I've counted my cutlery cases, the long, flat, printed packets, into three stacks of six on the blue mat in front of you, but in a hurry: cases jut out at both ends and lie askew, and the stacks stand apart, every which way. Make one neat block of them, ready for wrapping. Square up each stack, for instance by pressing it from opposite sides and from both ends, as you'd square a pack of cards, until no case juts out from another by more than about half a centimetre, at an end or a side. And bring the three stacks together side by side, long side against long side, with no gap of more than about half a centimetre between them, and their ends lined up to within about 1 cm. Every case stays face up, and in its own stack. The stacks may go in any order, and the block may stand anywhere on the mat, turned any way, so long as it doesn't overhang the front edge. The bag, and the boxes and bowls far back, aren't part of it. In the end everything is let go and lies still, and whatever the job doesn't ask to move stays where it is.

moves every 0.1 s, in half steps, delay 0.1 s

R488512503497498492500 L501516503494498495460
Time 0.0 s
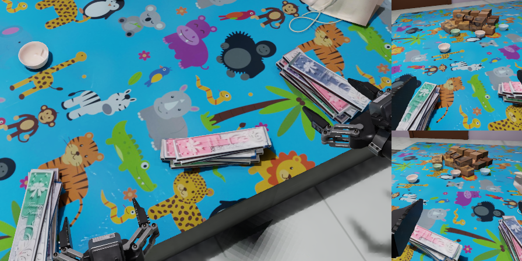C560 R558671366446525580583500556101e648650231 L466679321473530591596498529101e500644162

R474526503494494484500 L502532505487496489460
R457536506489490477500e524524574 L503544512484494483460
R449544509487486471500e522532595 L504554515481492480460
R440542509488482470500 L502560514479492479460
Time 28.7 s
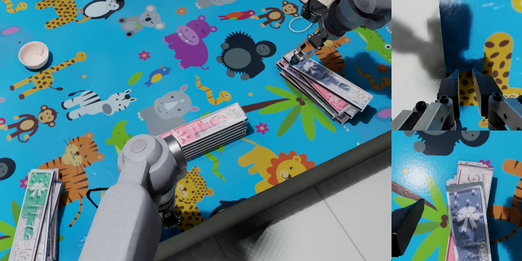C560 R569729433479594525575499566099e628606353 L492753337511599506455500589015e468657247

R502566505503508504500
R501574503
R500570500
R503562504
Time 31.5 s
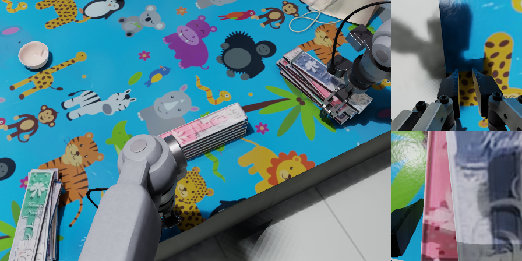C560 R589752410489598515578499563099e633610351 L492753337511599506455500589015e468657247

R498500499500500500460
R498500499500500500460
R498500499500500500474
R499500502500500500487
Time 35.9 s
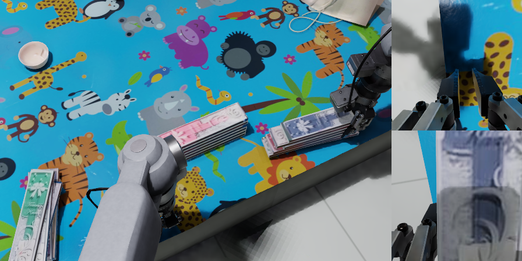C560 R588749392484599496471499596049e626600355 L492753337511599506455500589015e468657247

R436500453498490504490
R435500451497488501490
R432498451499488502490
R435498455499490502490
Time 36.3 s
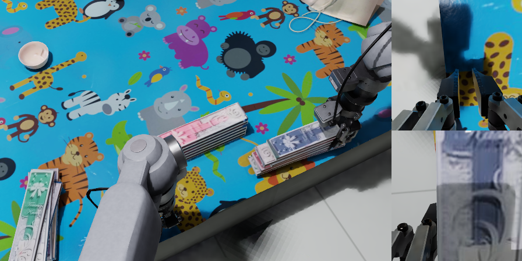C560 R578749384484599495464499593049e624599356 L492753337511599506455500589015e468657247

R436498453497492501490
R433498456499492502490e484510501
R433498456499492502490e487512500
R433498456499494502490
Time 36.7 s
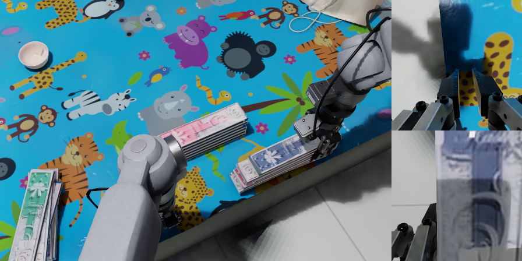C560 R566749376484599494459499591049e619599356 L492753337511599506455500589015e468657247

R431500455499494502490
R433500456497494501490
R433500459
R438498463
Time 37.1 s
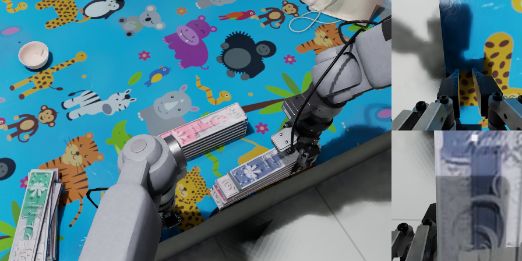C560 R555749370485599493456499590049e614601357 L492753337511599506455500589015e468657247

R442498467499498502490
R458500473e487514498
R466504479e493518496
R469506481
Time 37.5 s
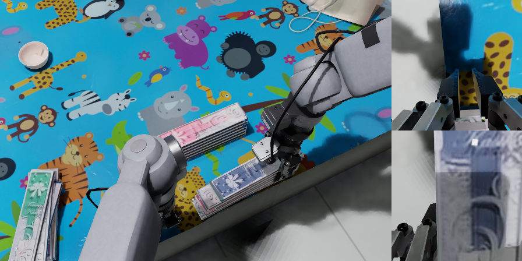C560 R545749364485599493455499589049e609603357 L492753337511599506455500589015e468657247

R474506485
R477504489
R482504491
R483504489
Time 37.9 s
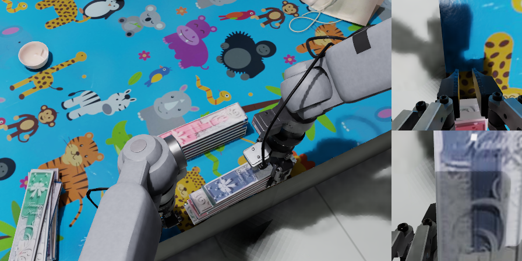C560 R541750362485599493454499589049e607605356 L492753337511599506455500589015e468657247

R487504491
R490508493 L500506500
R493510496 L500512500
R495508496499500502522 L500510500
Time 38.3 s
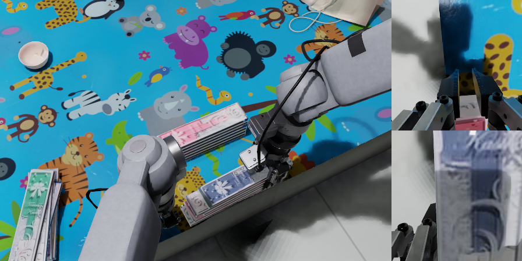C560 R539751361485599493455499589049e606606356 L492753337511599506455500589015e468657247

R495502496499498502522 L504504500
R495500496499498502518 L504500500
R495500496499500502506 L506500501
R495500496 L504500502
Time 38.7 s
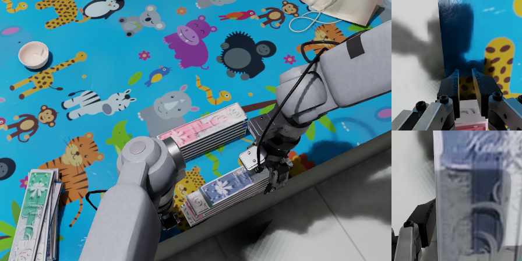C560 R539752361485599493454499589069e605607356 L491754337510599506454500589015e468657247

R495500496 L504500502
R497500496
hold
hold
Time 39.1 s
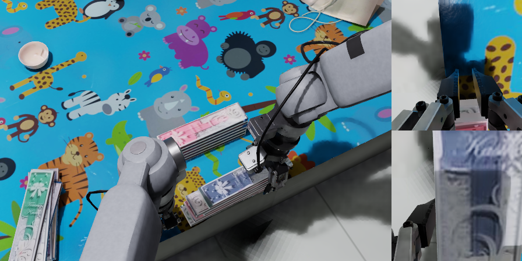C560 R538752361484598493454499589069e606606356 L492754337511599506455500589015e468657247

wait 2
R527500513501502498500
R554498526501504498500
R571500537502504496500
R545500522
R541500520502500496490
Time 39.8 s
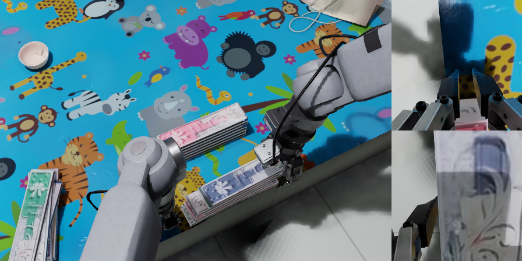C560 R548752365485599494457499590069e611605356 L492754337511599506455500589015e469657247

R553500528503500495490
R573502538504502493492
R546502525503500495460e526500497
R521502512502500496460e515504496
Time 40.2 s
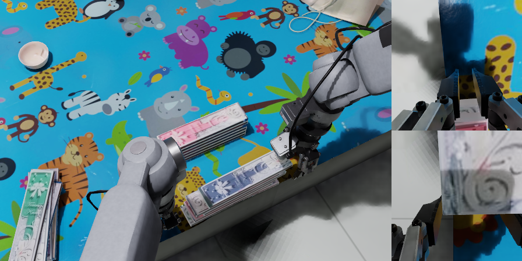C560 R558752370488599495457499590056e615604356 L492754337511599506455500589015e469657247

R492502498500500500463 L507500504
R483502494500500500482 L514500507
R467498486501500498493 L529498514
R456496481 L535496519
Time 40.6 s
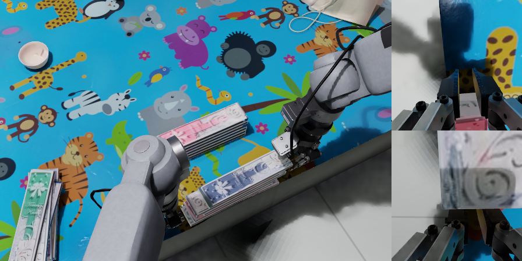C560 R556752369488599495457500590015e615605356 L494754338511599506455500589015e470658248

R455492478 L536492522
R462490482 L531490519
R476494490 L523494511
R481496493501500503500 L518496509
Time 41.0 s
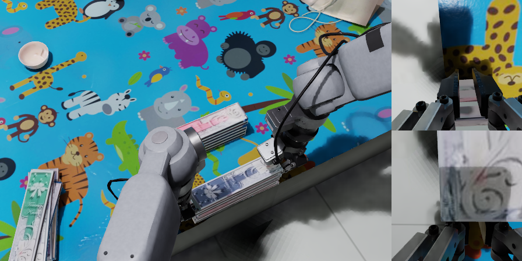C560 R550751366489599495457500590015e612605356 L500753341511599506454500589015e473658252

R485498495496500507500 L511496505503502495500
R487496491494500513500 L513496506505502489500
R486500493493500514500 L511500505507502486500
R486504493493498514500 L508504502507500486500
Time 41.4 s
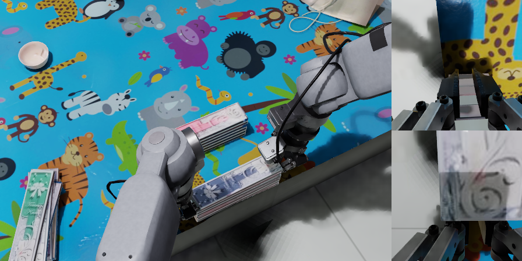C560 R549751366485599494457499590015e613606356 L501753342515599508455500589015e473658251

R486504493493498514500 L506504501506500487500
R487504494492500516500 L507506499506500487500
R498500499496500507540 L496500494503500495540
R512494503501500498540 L484496488498500504540
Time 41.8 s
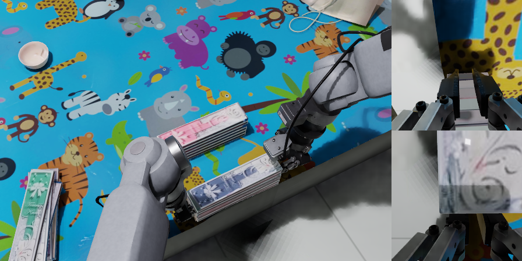C560 R549752366476597490457499590019e617607355 L502754342523597512455499589020e472659247

R514494507504498493540 L481494489496500507540
R515498510504500493539 L483498494497500505538
R507502504502500496527e505504498 L493498501498502504527
R500500500501500498516e504506497 L498498504499502502515
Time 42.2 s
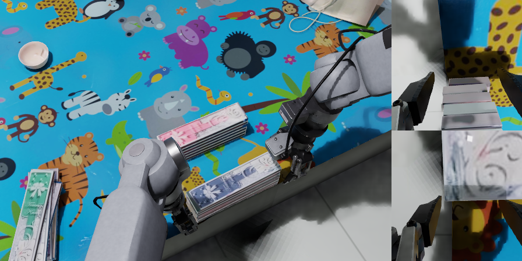C560 R550751366478597491457499590072e617606355 L500753341520597511455500589074e472659247

R481500489502500496500 L519500511498500504500
R464500482 L536500518
R450500475 L547498523
R457500479 L537500520
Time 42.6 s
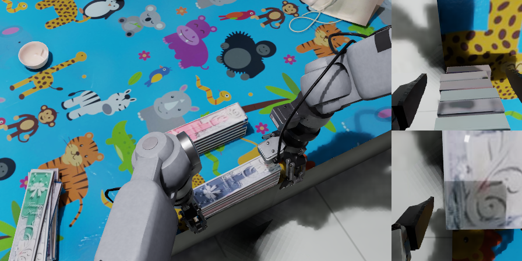C560 R545751364480598491457499590081e615607355 L505753343519598510455500589083e474659250

R479502488502500496464 L516500512499500502462
R493500496501500498464 L504500506499500502462
R501500503501500498472 L493500501498500504472
R503500504501502498490 L494500499499500502491
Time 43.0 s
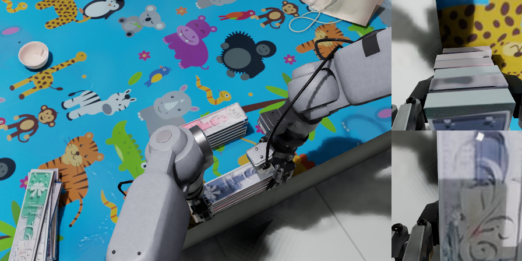C560 R541751361480598491456499590052e612608355 L509753345519598510455500589052e476660253

hold
hold
hold
R504502502500500500521 L496500498500500500522
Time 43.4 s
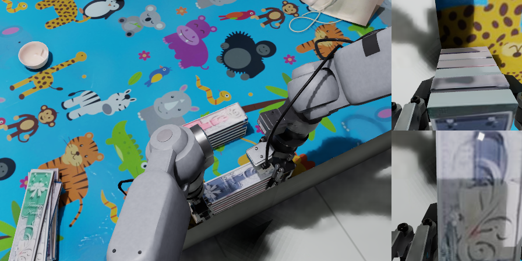C560 R541751362481598492457499590049e612608355 L509753345518598510455500589049e476659253

R505502503500500500521 L495500497500500500522
R520500510497500505517 L480500490503500495516
R534500517495500511505 L469500485505500489500
R550506525494500513500 L451504478505498489500
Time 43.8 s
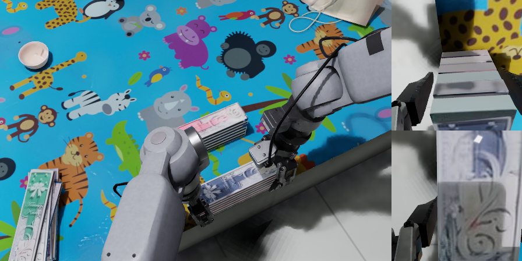C560 R543751363478597490457499590069e614608355 L507753344521597510456500590070e475659251

R549508524494500513500 L453506477506498487500
R532506516496500507500 L471504486506500492500
R516504508499500502460 L485502490501498498460
R501500498500500500460e509508495 L501498498500500500460
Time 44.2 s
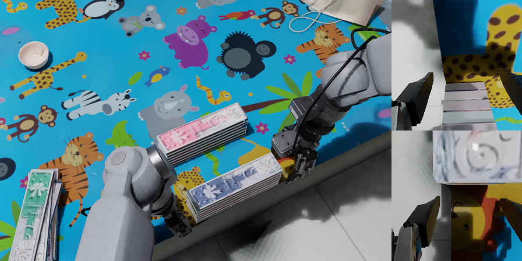C560 R551752367472595488457499590065e621609354 L498754341527595514455500589065e470659244

R495500496500500500460e506508496 L505498503500500500460
R487498494499500502473 L511498505501500498474e513508500
R478498489499500502485 L520498510501500498485e520508505
R473500487499500502493 L526500510501500498494
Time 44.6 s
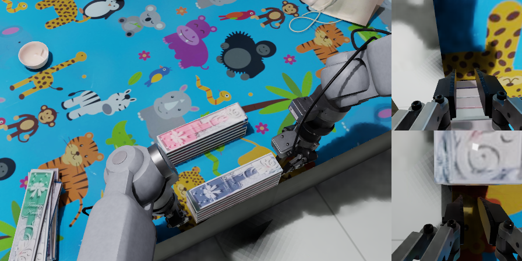C560 R551752367472595488457499590018e622609354 L499754341527595514455500589018e471660244

R478500487 L519500507
R483498489 L515500505
R481498489 L517500506
R477496489 L521498508
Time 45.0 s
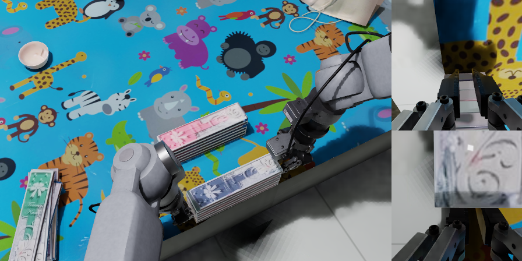C560 R549752366472595488457499590014e620610354 L502754342527595514455500589015e473660245

R477496489 L521496508
R476486486 L522488509
R474478485 L524478510
R473480487 L523480511
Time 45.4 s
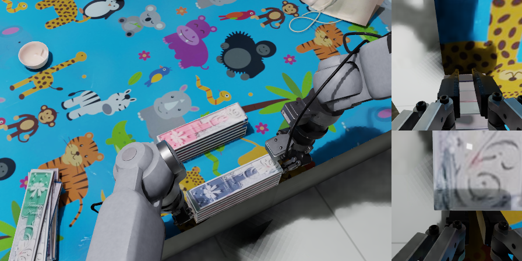C560 R549752365474596489458499591014e620610354 L502754342526596513454500589015e474661246

R473486487 L522484513
R475490483 L522488511
R475490483 L522488511
R475490483 L522488511
R475492483 L522488509
R475492483 L522488511
R475492483 L522488511
R462492510 L510488534
R449492535 L497488561
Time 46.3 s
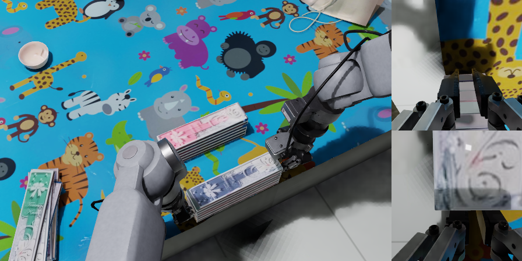C560 R548751366474596488458499591014e620609354 L502753343526596513454500589015e474660247

R440490555499498506500 L489488577
R441490553499498506500 L488490574
R450490529497498505500 L500490549
R454490522497498505500 L503490544
